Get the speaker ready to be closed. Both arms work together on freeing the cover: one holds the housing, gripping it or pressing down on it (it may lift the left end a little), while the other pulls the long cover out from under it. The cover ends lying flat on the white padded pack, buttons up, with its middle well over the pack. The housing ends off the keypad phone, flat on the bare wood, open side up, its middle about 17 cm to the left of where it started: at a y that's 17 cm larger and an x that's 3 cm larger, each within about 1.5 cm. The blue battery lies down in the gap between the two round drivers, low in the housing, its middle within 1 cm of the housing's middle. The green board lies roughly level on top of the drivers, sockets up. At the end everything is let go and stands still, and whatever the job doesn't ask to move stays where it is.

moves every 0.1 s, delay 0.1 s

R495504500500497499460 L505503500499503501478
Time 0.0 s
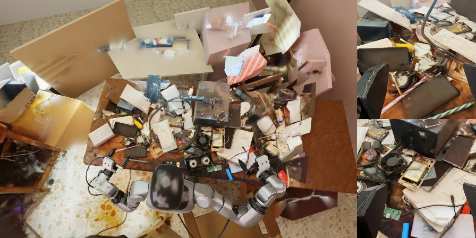C572 R584713282462557573590506543080e571703216 L427736285539529588592498460080e438743220

R491508501500493498460 L511506500498506502478
R491507501500494498460 L509505500498505502489
R490507500500493498477e498495494 L511506499498506503500e497491487
R488509500501492497489e497494493 L513507499497507503500e496488484
R485509501502489497500 L517506500498510503500
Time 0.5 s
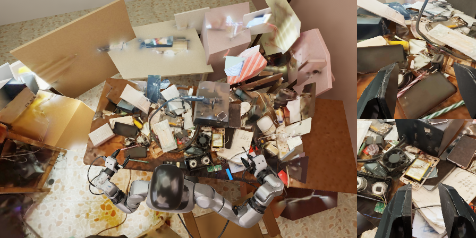C572 R582717282458559569587504549025e571704216 L431739284544534583589500454059e438741218

R486507502502490498500 L515504502499508502500
R487508501501491498500 L514505501498508502500
R486509501501491498500 L515507500497508503500e494490491
R485510500501490497500e499496497 L515508499497509504500e493488490
R487510500501491497500e499493497 L516506499498509503500
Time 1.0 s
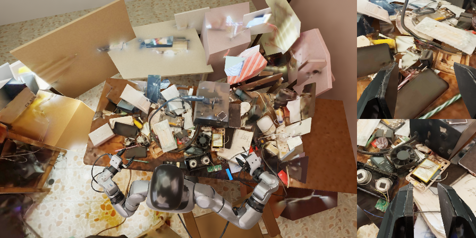C572 R576721283452560564579499561024e570704215 L436742284552539576583501444059e436739215

R486509501501490498500 L516505501499509503500
R485507503502489498500 L516506500497509503500
R485509502501489497500 L516508499497509504500
R486509501501490497500 L514508499497508504500
R487509500501490497500 L514508499497508504500e491490497
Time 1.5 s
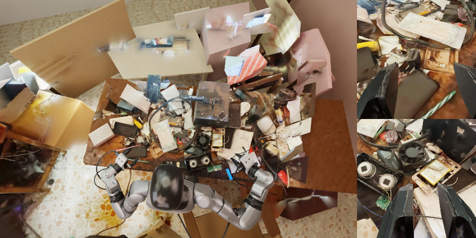C572 R571725284446561558571496570024e570703214 L443744284559542569575502434059e434737215

R487509500501490497500e501493502 L514508499496509504500e489489497
R486510500500489497500e501491502 L516508499497509503500
R486508501501490498500 L516506500498508502500
R486507502502490498500 L515507499498508503500
R487508501502490498500 L514507499498508504500
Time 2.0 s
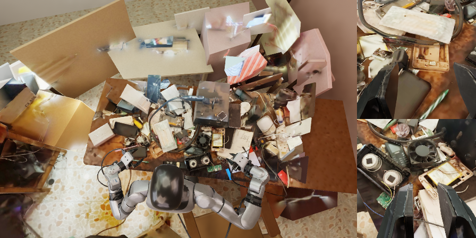C572 R565729284441564549559493580024e571701216 L449748283565549558565502424059e431734215

R487510501501490497500 L515508499497509503500
R487509500501491497500 L515507500498509504500
R487509500500491497500e502494505 L515507499498508504500
R487509500501490497500e502493506 L515507498498507504500
R487508501501490498500 L515507498498507504500e490493505
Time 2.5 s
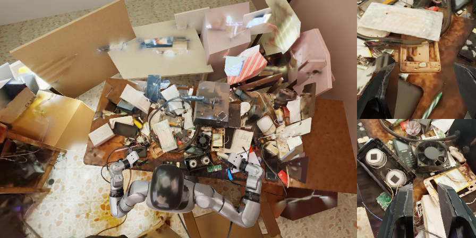C572 R559734285438567541547490588024e572701217 L456751283570554548555502417059e428733217

R487507501502491499500 L515507498498508504500e489493506
R491506501501494498500 L512505498498506502500
R491506500501493498500 L513504498498505502500
R490506500501492498500 L513505498499506503500
R489507500501491498500 L515507497499507504500
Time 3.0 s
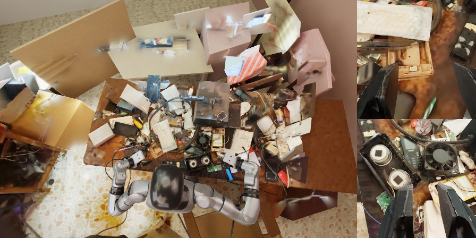C572 R555737286436568535537488592024e573700220 L461754282571559539547502412059e425732220

R489508500500492498500 L515507497498507504500
R490507500500493498500 L513506497499506504500
R489507500501493498500 L513506497499506504500
R489507500501492498500 L513506496499506504500e491495509
R488507501501491498500 L515506496499506504500e490494512
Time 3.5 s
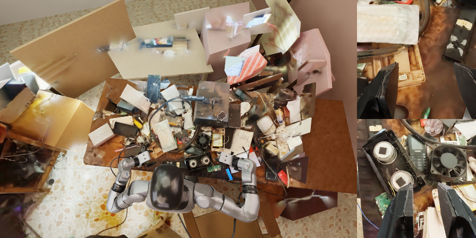C572 R551740286435570528527487595024e574700223 L467757280571563531538503408059e423731224

R489508500501491498500 L516506495498506504500
R490507500501493499500 L516504496499506502500
R490507500500493499500 L515505495499506503500
R490507500500493498500 L514506495499505504500
R489508500500492498500 L515506495499506505500
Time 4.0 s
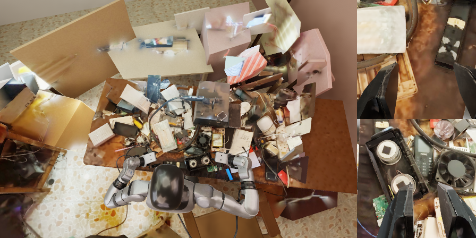C572 R547743287434572522517486597024e575700226 L473759279570567525531503405059e420731229

R489508499501492498500 L515507494499506505500
R491506499501494499500 L511506495499505504500
R491506499500494499500 L510506494499504503500
R490506500500493499500 L512505495499505504500
R489508500501492498500 L517504492498506503500e486479534
